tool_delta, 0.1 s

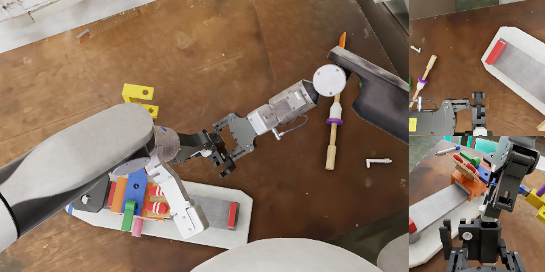R 33 865 235, -80 48 -36, -50 -21 84, 46. L -4 810 210, 45 88 17, -80 48 -37, 21. Camera 979, 0 96 28, 100 0 0

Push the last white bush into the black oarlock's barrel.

R500500500500500500455 L499499503500500501479
